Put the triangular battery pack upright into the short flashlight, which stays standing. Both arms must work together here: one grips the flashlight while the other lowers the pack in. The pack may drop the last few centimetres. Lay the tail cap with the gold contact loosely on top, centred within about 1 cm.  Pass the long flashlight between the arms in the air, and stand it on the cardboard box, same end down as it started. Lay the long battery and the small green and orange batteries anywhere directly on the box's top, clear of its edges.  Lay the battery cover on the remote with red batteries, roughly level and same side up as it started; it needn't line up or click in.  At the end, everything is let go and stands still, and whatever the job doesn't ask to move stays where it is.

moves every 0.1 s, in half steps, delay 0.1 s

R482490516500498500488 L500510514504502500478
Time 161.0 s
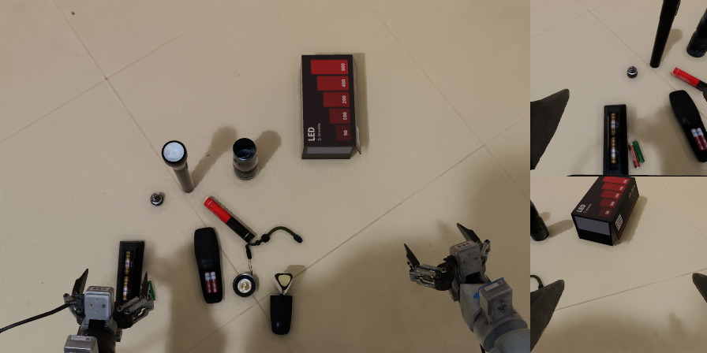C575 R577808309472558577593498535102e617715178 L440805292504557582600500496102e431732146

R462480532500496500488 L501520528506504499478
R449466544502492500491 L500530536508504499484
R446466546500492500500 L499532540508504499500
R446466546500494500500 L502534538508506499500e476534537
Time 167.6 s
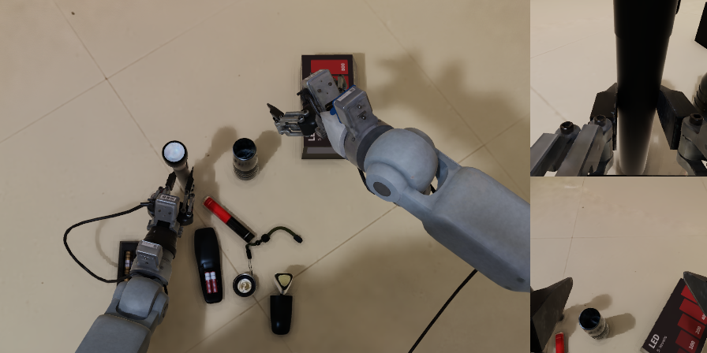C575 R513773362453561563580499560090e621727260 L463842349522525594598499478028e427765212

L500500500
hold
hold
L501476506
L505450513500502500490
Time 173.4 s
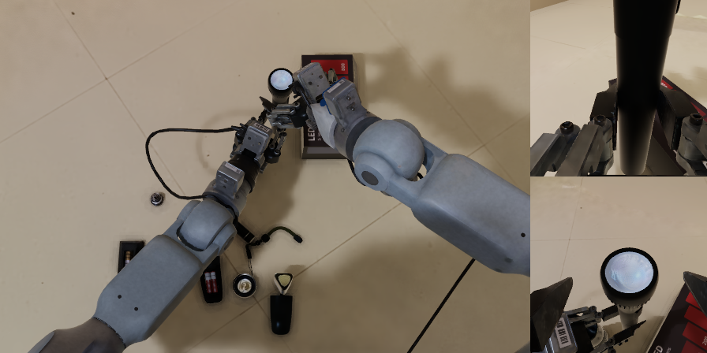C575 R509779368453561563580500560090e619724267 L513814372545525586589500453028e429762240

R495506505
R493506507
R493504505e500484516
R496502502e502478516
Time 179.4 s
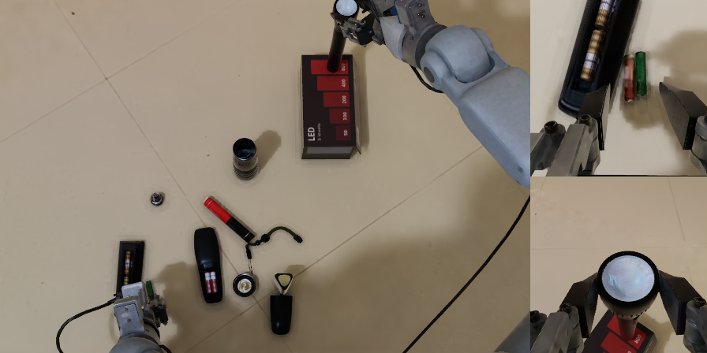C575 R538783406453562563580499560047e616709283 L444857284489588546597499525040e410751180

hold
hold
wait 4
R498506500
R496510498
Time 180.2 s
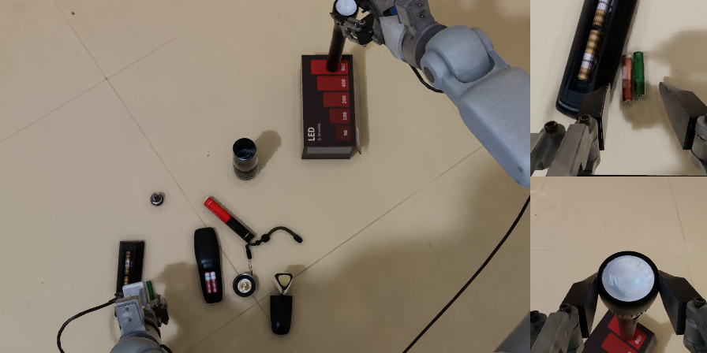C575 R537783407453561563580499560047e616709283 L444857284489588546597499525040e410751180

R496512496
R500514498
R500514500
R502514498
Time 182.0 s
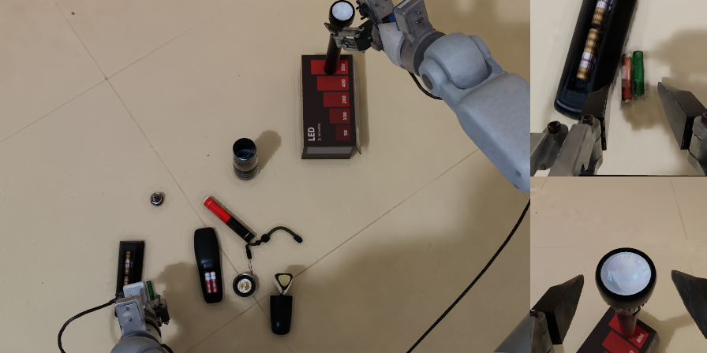C575 R539784404453561564580499560074e617710282 L444859284489588546597499526033e411751180

R508482483 L498510504
R509480479 L498510504
R512482483 L498510502
R506484487 L498510500
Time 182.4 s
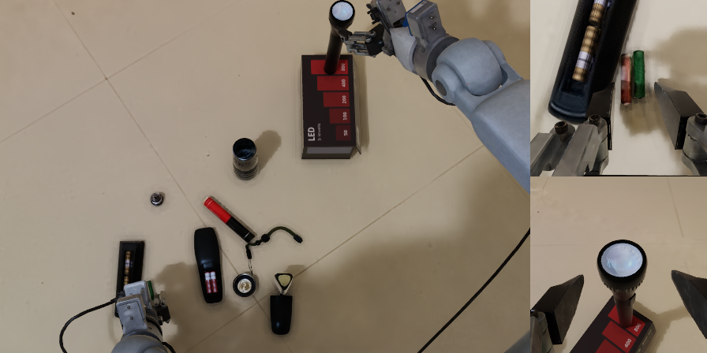C575 R542781400453561564580499560074e621707278 L444861285489588546597499526032e412752181

R506486487 L500510502
R509488489 L500508502
R505492493 L500504502
R503492492 L498504500
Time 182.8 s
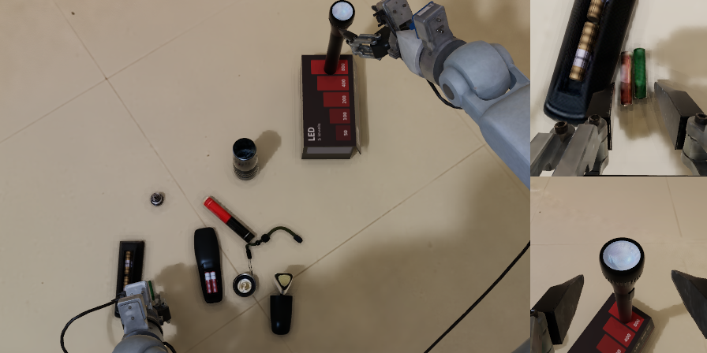C575 R543779398452561564580499560074e623705276 L444863285489588546597499526032e412753182

R505490491 L498506500
R507490491 L500506500
R503492494 L500504502
R500496498
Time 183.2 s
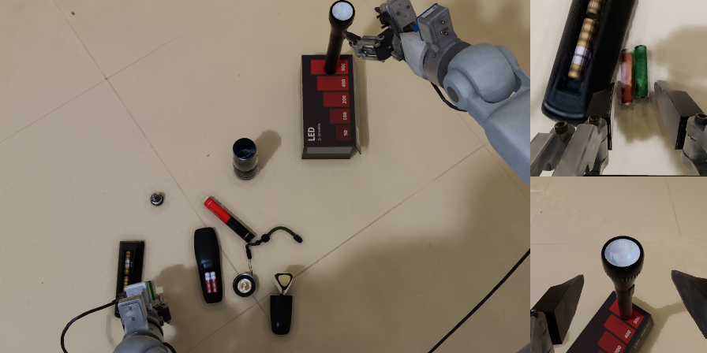C575 R544777397452561564580499561074e624705275 L444864285489588546597499526032e413753182

L498502502
hold
hold
L500500502500500502467
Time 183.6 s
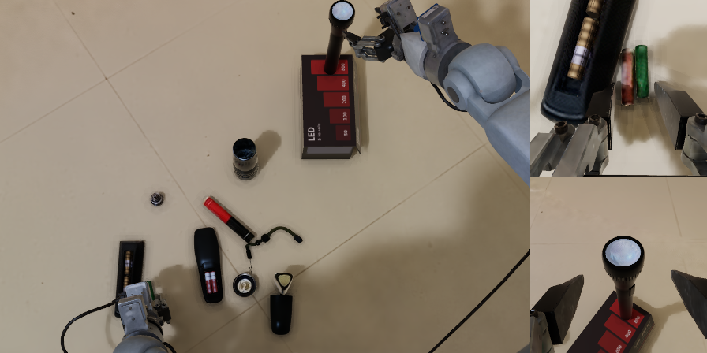C575 R544777397452561564580499561074e624705274 L444864285489588546597499526032e413753182

L500500502500500502467
L500502500500500500479
L498502498500500500481
L498500498500500500481
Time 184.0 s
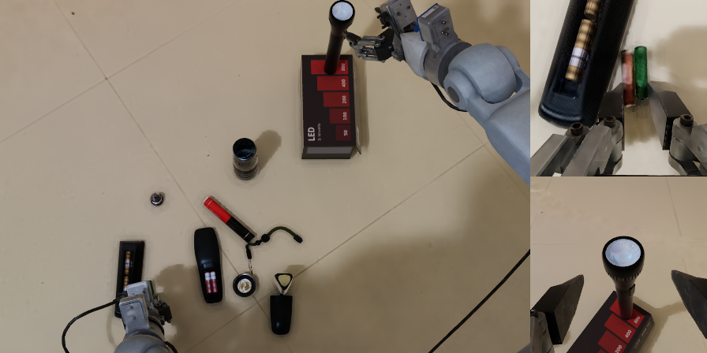C575 R544777397452561564580499560074e625704274 L444864285488588546597499526020e412753182

L498500498500500500481
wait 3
R493498475500488500466 L504476504500504500490
R488496450500478500466 L507450509500510500490
R489496438500474500475 L521438529500522500490
R483496436500474500492 L534442540500532500490
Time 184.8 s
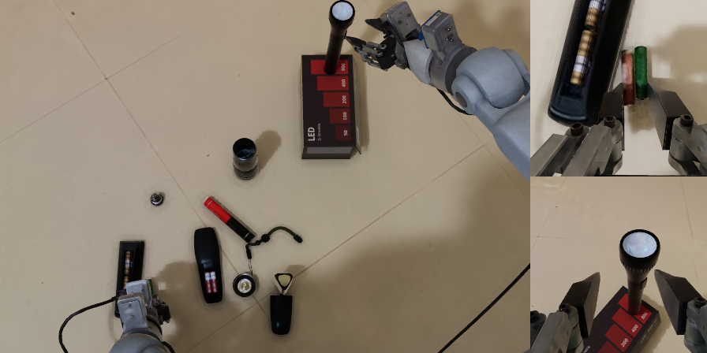C575 R542776388444561557571499570041e627702272 L446857286492589545598500518020e409751183

R490498461500484500500 L528462535502522498490
R489502458500482500500 L528466537504522498490
R484506444500474500500 L536466540502532500490e455490555
R486514434500472500500 L540456553502534500490e447488572
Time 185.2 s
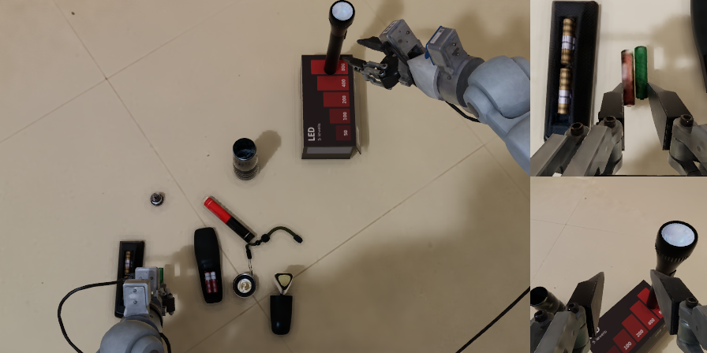C575 R539776377435560546557499582040e629700268 L453850294503589546600500495020e401749191

R485516436500472500500 L542458555502534500490
R486524434500472500500 L546460554502536498490
R487532436498472500500e501514490 L542462553502536500490
R487540440498474500500e496520498 L540462555502534500490e459478590
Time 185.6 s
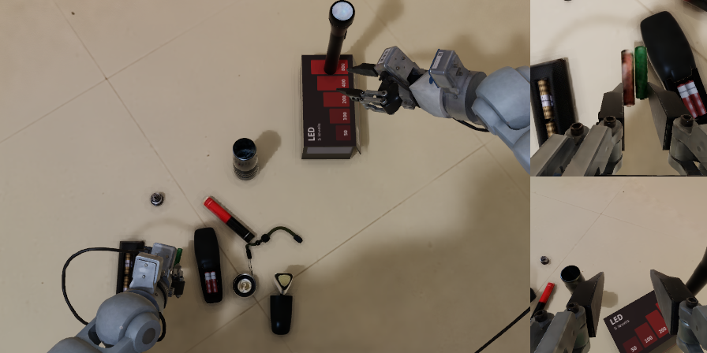C575 R536780364427561533541499591040e630700267 L460844302513589544596499473020e394747204

R482540450500474500500 L542460553502534500490e458472598
R473544453500472500500 L538462555504536500490
R467546456498472500500 L540464553502536500490
R464548462498472500500 L534466552502534502490
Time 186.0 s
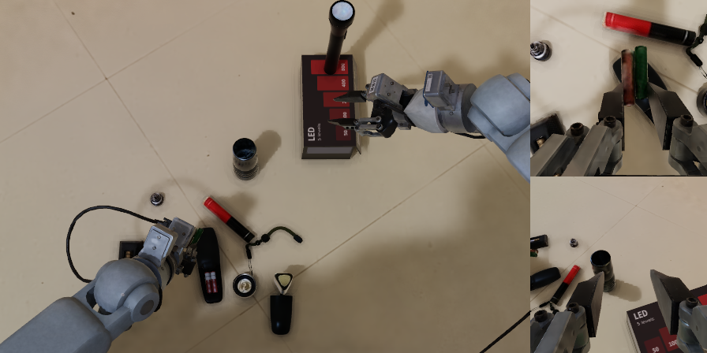C575 R530787354422560518522499598040e627704270 L470837311525588540586498450020e389742222

R460548467498472500500 L536464555502534502490
R459548473500474500500 L536466551502536502490e485444611
R456546477500474500500 L534464554502536502490
R456546481498472500500 L532464556502534502490
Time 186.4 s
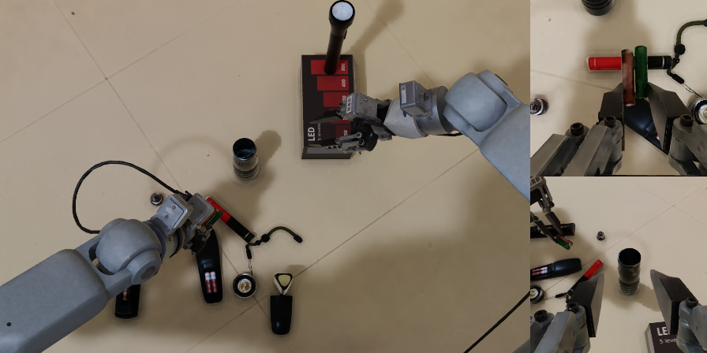C575 R521796348420560502501499600040e620710277 L478830320535588532571498429020e386733242

R456544483500472500500 L534466554502532502490
R461540489500476498500e450538534 L530470550504530502490
R465536490500480498500e450536528 L527472545502528500490e513448576
R467528492500484502500 L524476539502524500490e514446572
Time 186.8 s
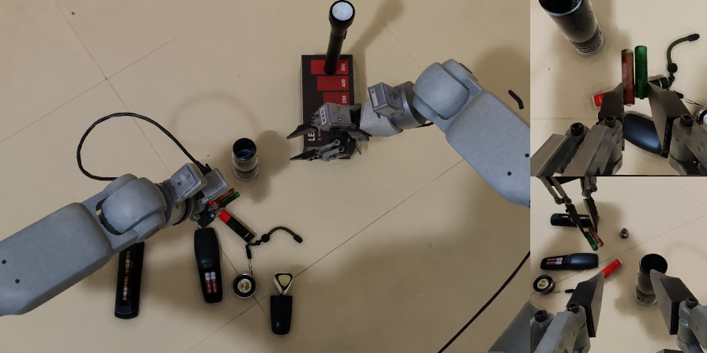C575 R511804344421559486481499598040e609717285 L487823329542588523551498414020e389724258

R473530491500484500500 L516478538504520502490
R479528491500486498500 L515482528502518502490
R481522494500488498500 L515484526500516502490e517462546
R490512499500492500500 L508490521502508500490e512464538
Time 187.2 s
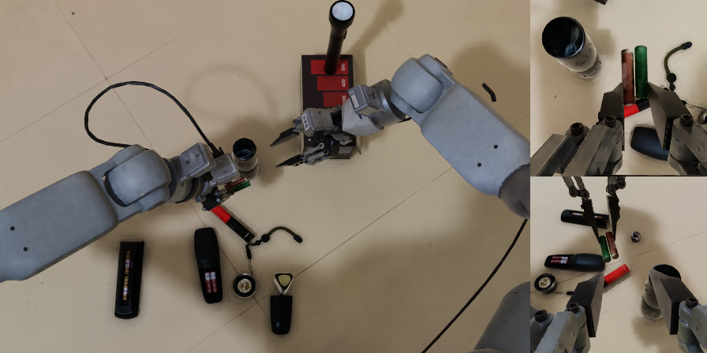C575 R507808342423560479473499596040e603720289 L490820333544588518541498409020e391718267

R492512499 L504490519502508502490
R492514497500498498500 L505494513500508502490
R491512495 L508490515502506500490
R491510495 L505492513502506500490e509472523
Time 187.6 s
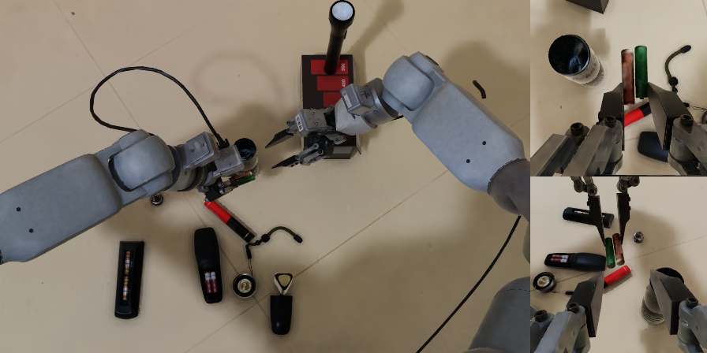C575 R505810342423560477470499596040e600721290 L491819336544588517537499407020e393713273

R493512495 L509492511500508500490e513466530
R493512495 L504492515502506502490
R493514493 L505494513502506502490
R491514495 L507492511500506500490
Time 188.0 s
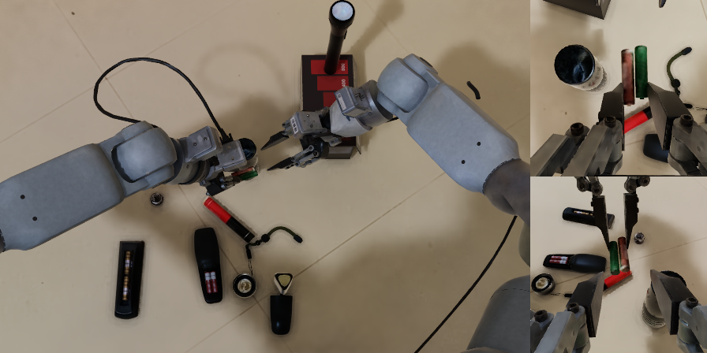C575 R503811342423560477471498596040e599722291 L492818337545588514533499406020e395709276

R493512493 L507492513500506500490e512474521
R496508496 L501494510e508476517
R500506496 L499498506
R500506496
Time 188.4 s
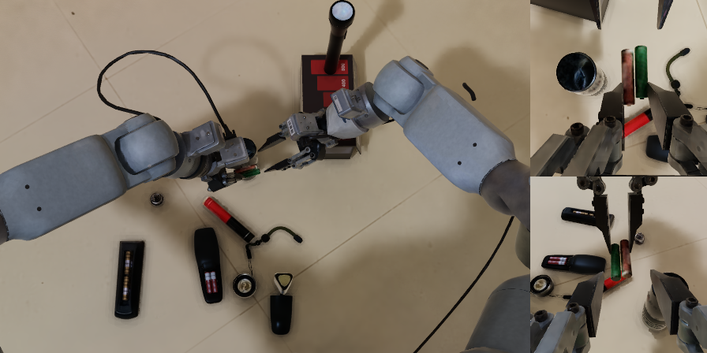C575 R502812341423560477471499596040e598723291 L493817338545588513530498405020e397707279

R500506498
R500504498
hold
hold
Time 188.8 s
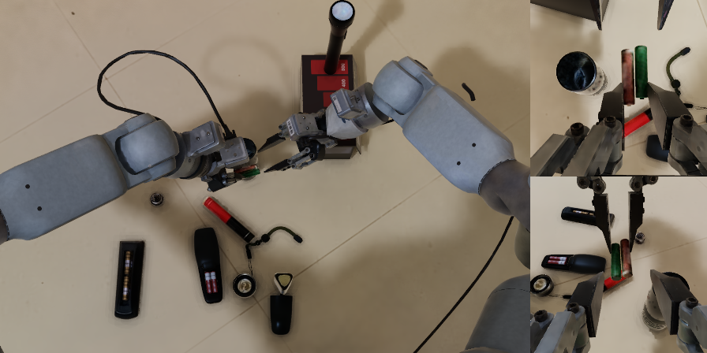C575 R502812341423560477471499596040e598723291 L493817338545588513530499405020e397707279

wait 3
R495510495498500500500
R489518491498500502495
R487518490498500502495
R489514495
R492506499
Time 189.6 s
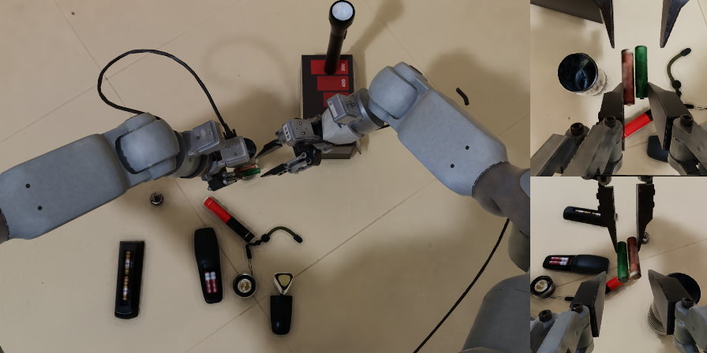C575 R500815339423559476470500596036e596725291 L493817338545588513530499405020e397706279

R492506497
R490508499
R490506499
R492506499
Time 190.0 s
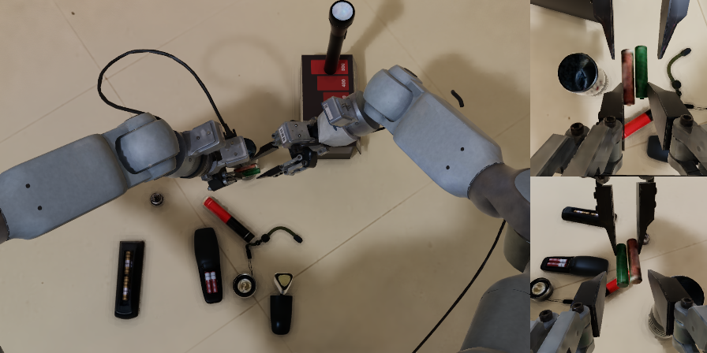C575 R498817339423559476470500595036e595725291 L493817338545588513530499405020e397706279

R494506499
R494506499
R496504500
hold
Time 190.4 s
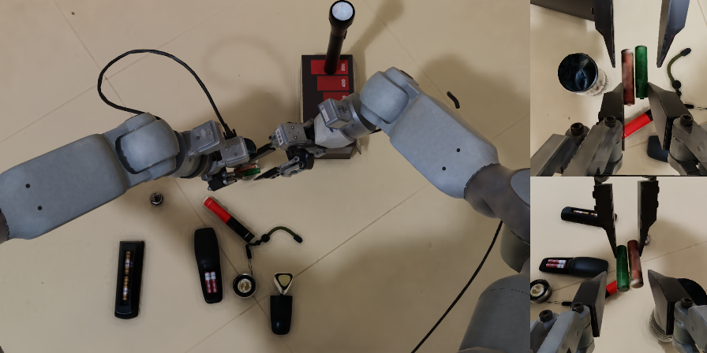C575 R497818338423559476470500596036e594726291 L493817339545588513530499405020e397706279

R498500500
R498500502500500500464
R498500502500500500464
R498498500500500500475
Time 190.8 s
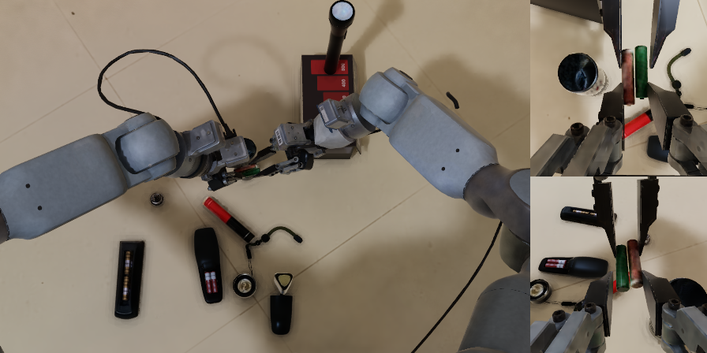C575 R497818338423559476471500596020e594726291 L493817338545588513530498405020e397706279

R498498500500500500481
R498498500500500500481
R498498500500500500481
L498498500502500500517
L498498500502500500517
R519496510500508500490 L490484497500500500514
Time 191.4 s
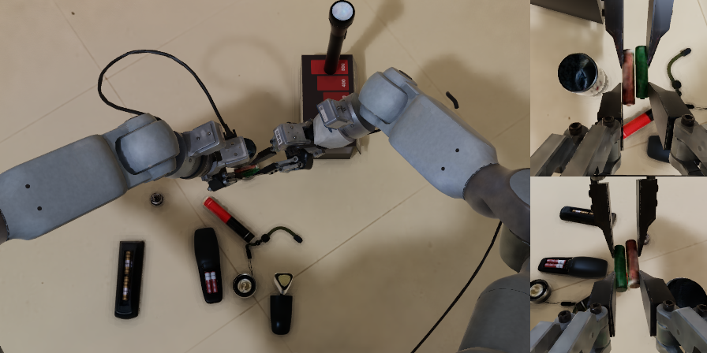C575 R497818338423559476471500596020e596726290 L493817339545588514530499405031e396706278

R540492521500518500490 L481468494
R555502531500528500490 L468472494505492491500e459472473
R551510530500534500490 L464484494510486481500e445488451
R547518528500538500490 L453508485510486481540
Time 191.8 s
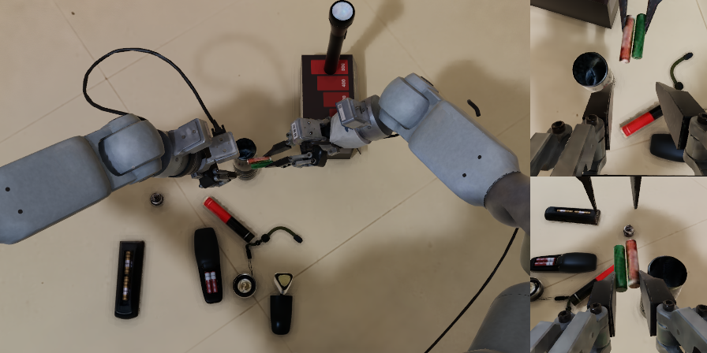C575 R506818344420560491489500599020e603725286 L487811340550584520535502406035e390703273

R547518528500538500490 L459514485510484481540
R545520527500538500490 L461518487510484479538
R545520529500538500490 L463520488510484479520
R545522527500536502490 L459526489510484481509
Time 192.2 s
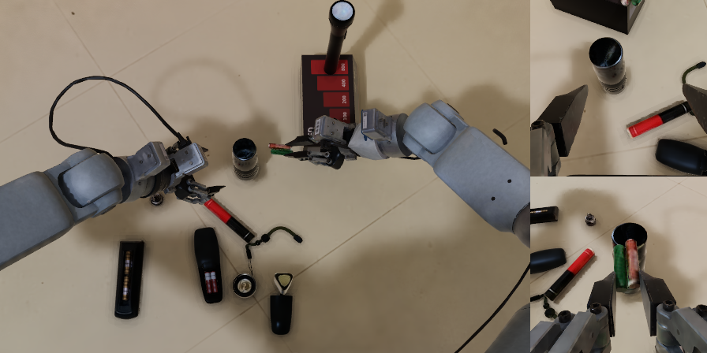C575 R516822352421559517520499598020e611725276 L479814339560572536547504412083e381707261

R547522528500536502490e523516456 L461526491512484481500
R549524530500538500490e521516458 L459528493512482481500
R547522530500538500490 L459530491510482481500
R545524527500538500490 L462530494508484483500
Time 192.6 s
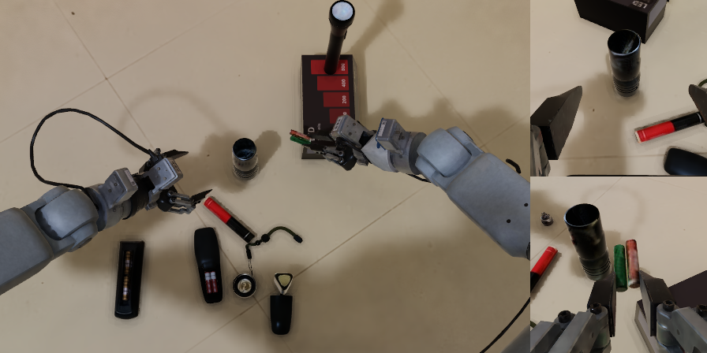C575 R525826358428559535543499590020e615727270 L472817339564560548557505418084e378712253

R547526530500538500490 L462528496508486483500
R545526525500534500490 L466524496508488485500e500532468
R543524525500534500490 L466526494505488489500e501530470
R538524523500530500490 L474520495505488489500
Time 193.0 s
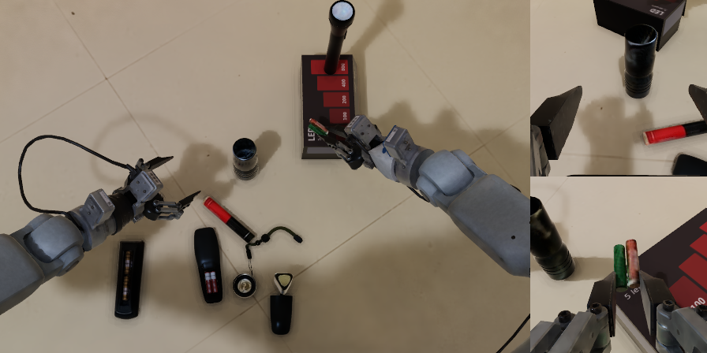C575 R534831365439559553565499576020e616730265 L466821339566549557564503423084e378717248

R528524517500526500490 L476518495505490489500
R522522515500522500490 L480516496505492491500
R523520513498518500490 L480516496503492492500
R515512508498510500490 L490510497500494496500
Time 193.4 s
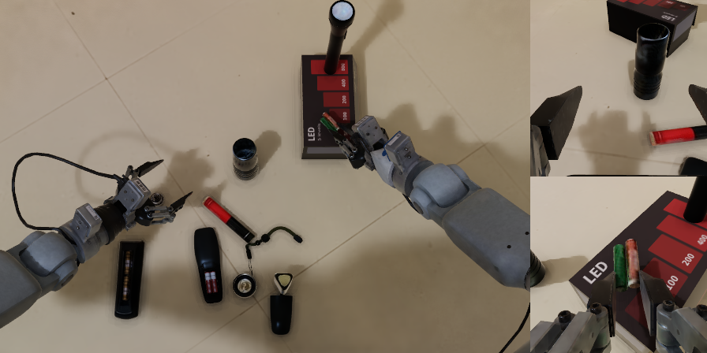C575 R539835368448559562576499565020e615733263 L462823339566541563569502427084e379721245

R513512508500508500490e493516489 L492510497502496496500
R513516508500508500490e491518489 L492508499503496494500
R512514503500506500490 L491512495
R511512505 L493508495500496496500e502516482
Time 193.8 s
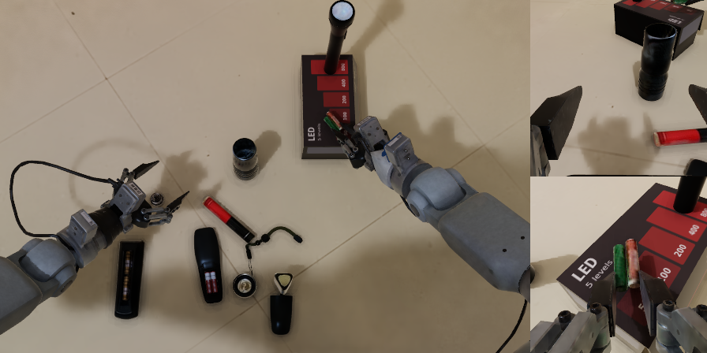C575 R540838369451559564579500561020e614735262 L460824339565539565571501429084e379723244

R507514505 L494504497503496494500e505522478
R506514503 L493508495
R506514501 L490508497502496496500
R506514501 L490508497505494493500
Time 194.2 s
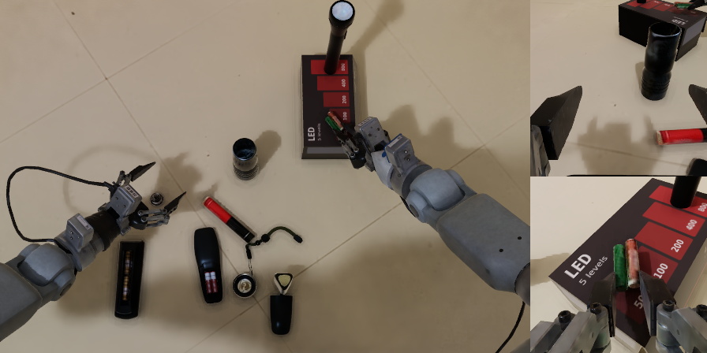C575 R541840370451559564579500561020e613736262 L459824339564535568572501431084e380726242

R504512500 L495512493500496496500
R504508500 L497510494
R504506500500502498514 Le500510482
R502504500500502498511 Le501512478
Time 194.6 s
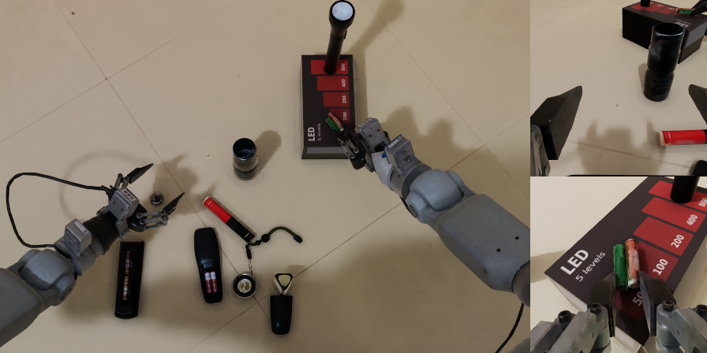C575 R541841370452559565580499561020e612737262 L458826339564534569573500432084e381728240

R500504498500500500509
R500504498
R504504498
R504502498
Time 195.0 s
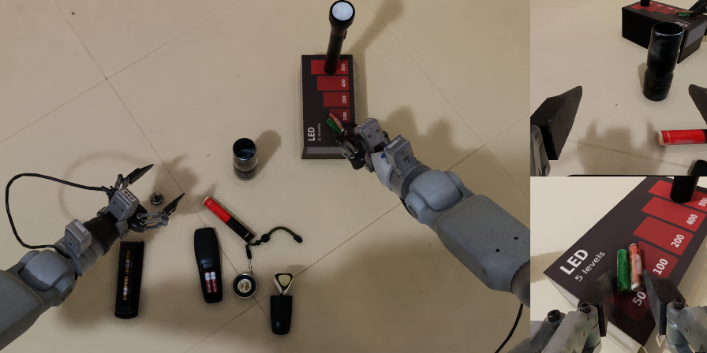C575 R541841370451559564580499561029e612737262 L458826339564534569574500432084e381729239

hold
hold
hold
hold
